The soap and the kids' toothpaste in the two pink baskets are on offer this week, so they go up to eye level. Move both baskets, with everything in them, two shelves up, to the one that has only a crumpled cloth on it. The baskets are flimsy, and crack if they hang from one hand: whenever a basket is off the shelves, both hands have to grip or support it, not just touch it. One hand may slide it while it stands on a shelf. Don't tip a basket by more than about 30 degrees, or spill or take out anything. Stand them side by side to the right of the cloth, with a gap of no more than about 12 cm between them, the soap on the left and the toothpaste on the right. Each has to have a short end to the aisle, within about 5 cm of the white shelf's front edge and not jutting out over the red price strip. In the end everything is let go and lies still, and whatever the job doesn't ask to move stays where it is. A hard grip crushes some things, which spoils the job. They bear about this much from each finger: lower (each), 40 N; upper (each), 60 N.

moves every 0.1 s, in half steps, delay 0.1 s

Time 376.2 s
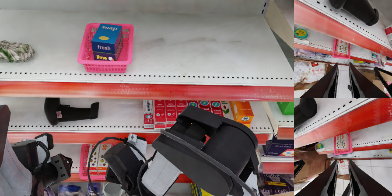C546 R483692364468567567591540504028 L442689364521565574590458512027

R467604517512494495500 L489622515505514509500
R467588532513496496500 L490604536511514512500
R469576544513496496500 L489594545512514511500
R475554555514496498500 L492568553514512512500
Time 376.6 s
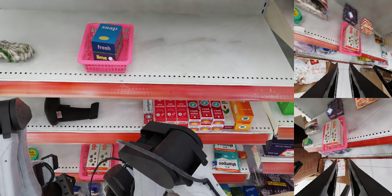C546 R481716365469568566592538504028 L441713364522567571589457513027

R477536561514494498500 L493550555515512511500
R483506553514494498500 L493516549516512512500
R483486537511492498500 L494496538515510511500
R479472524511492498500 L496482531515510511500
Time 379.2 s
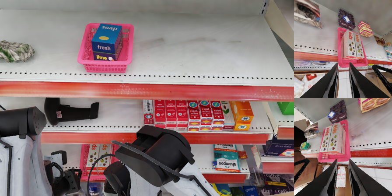C546 R477720376467561572592539509028 L443719376524557578592461501027

R511532503503500494500 L498540489492492500500
R520542493498500491500 L498536480489494499500
R523544484493498490500 L498532477489494499500
R521542484495498491500 L497530479490494501500
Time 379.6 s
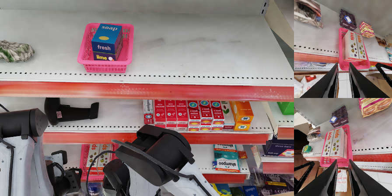C546 R476719379467557575591540509028 L443721377523557579592460502027

R521542484495498491500 L497532479490494501500
R519542483495498491500 L498532477490494501500
R516536485496498493500 L500524482492496500500
R509520492 L499512490
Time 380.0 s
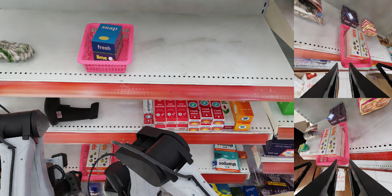C546 R478723377468559574592538509028 L443724375521559578592461505027

R503506497 L499506496
L500504497
hold
hold
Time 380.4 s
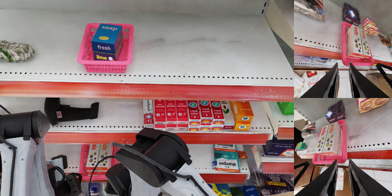C546 R479724377469560574593537509028 L442725374521560577592461506027

hold
R499508517501502501500 L500504518504498502500
R498514534503502500500 L500510535508496500500
R495516548506502500500 L501516545508496500500
R493514552 L500518548
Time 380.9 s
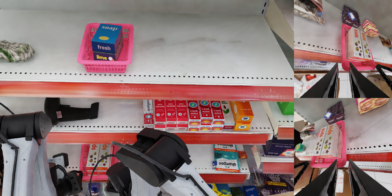C546 R479725380470559575592537508028 L443726379520558579592461505027

R490518549 L500518548
R486520547501498499500 L500520548501496501500
R489514529 L501514528
R490508509 L499510511
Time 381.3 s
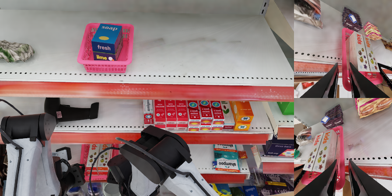C546 R479728389471557577593537508028 L443728387519556581592461505027

R490504498 L497508497
R490502498 L497508494
R490502498 L499506496
R492502497 L499506496
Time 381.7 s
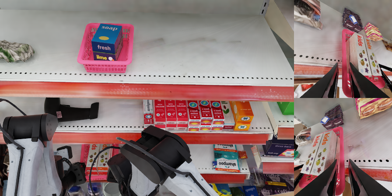C546 R479728390471557577593536508028 L443729388518556581592461506027

R493502498 L499504496
R494502497
R496502498
hold
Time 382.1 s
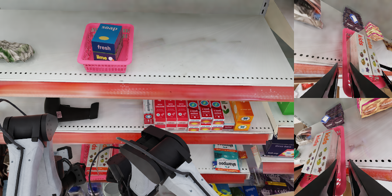C546 R478729390470557577593537509028 L443729387518557581592461507027

hold
hold
R493500498500500500489 L508502500499500499489
R487502498500500500489 L517502501500500500489
R492500500501500501478 L517502501500502500478
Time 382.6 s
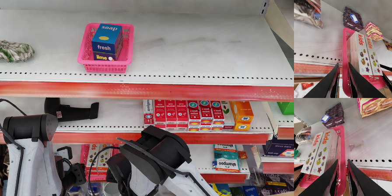C546 R478729390470557576593536509020 L443730387518557580592461507019

R496500498501502501483 L508502500500500500483
R503502497 L499502501500498500495
R503502497 L499502501500498500495
R503502497 L499502501500498500495
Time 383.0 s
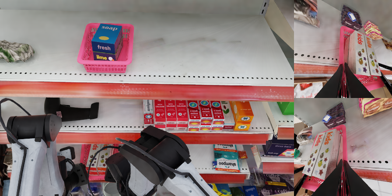C546 R476729390469557576592537510005 L445730387519557580592461506005

R504502499
R504502499
R503502497
R503502497
R503502497
R503502497
hold
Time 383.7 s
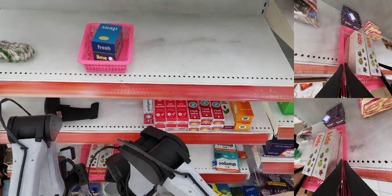C546 R476729390470557577593537509005 L445730387519557580592462505005

hold
hold
hold
R502490482 L498488486
R503478465 L499476469
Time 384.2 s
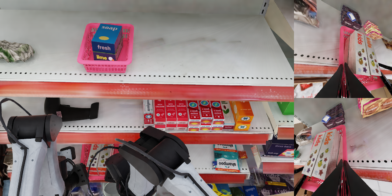C546 R477729390471557577593536508005 L445730387519557580592462505005

R524470438492502500497 L520470447494500497495
R542462424487504498497 L540462437490504495495
R570450426487508501497 L565450441490506495495
R584442432487508504497 L580442449492502497495
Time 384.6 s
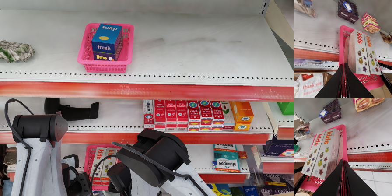C546 R483728378473562574594535505005 L452729376522562575593462504005

R584426435491508505497 L580426452494498497495
R577412439495506507497 L573412453500494497495
R573398450501504507497 L574398460507492496495
R577396454504502507497 L577398463510488496495
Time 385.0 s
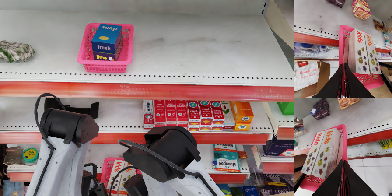C546 R499722362478569569594533497004 L468723361527569567593463501005

R575392454505500509497 L571394463511486498495
R568390452505498509497 L564390461511484498496
R544378450507496510497 L540380455513482496496
R525370447508496509497 L524370452513482496496
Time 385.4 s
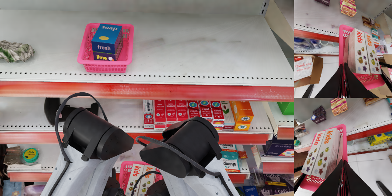C546 R515708350480570569594532495004 L483709350529570565593463499005

R505360455509496510497 L505360458516482497496
R499352463514500512497 L497350467517482495496
R500342482518502514497 L498342489523484493496
R503338494521504514497 L503336503526484490496
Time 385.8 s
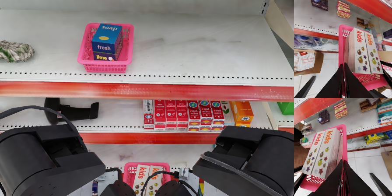C546 R518689340478571567595531497004 L487690339525572565594466501004

R507338505521504514497 L501338510525486491496
R507338510521504514497 L503338516525486491496
R511336515521504511497 L507338520526486490496
R515334516521504511497 L512336522525486488496
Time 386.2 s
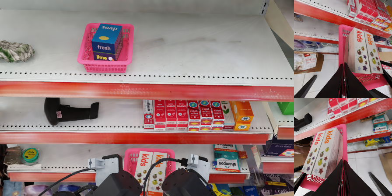C546 R520666337477568569595533500004 L489668336525569568594467499004

R522332518521504511497 L521334524525486488496
R532330520524504511497 L530330524526486490496
R539328519524502511497 L536330524526486487496
R542328516521500511497 L540330523523486487496
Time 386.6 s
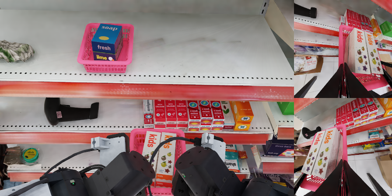C546 R525645337478565573595532500004 L494646337524566571595468498004

R543330518518500511497 L541334525522488486496
R543330518519498512497 L541334525520490487496
R543334526519498512497 L542336535519490485496
R543338536518496514497 L545340543519492485496
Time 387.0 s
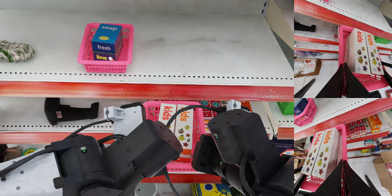C546 R533623340479562576595532500004 L502624339522562575595469498004

R542362564518496514497 L542370573516492485496
R537390588516494515497 L538396595515494487497
R523430609513494515497 L527436616509496489497
R512452618511494515497 L518460627506498489496
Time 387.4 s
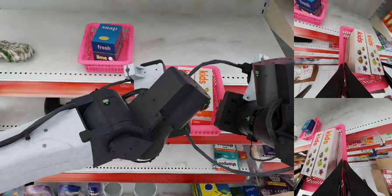C546 R542608352480559578595531501004 L510609352521558579595468499004

R503476619508496515497 L508484628502500487497
R500490616505498514497 L507494624499504487497
R497486613505500514497 L504490621499504487497
R500476616506500513497 L504482623501504486496
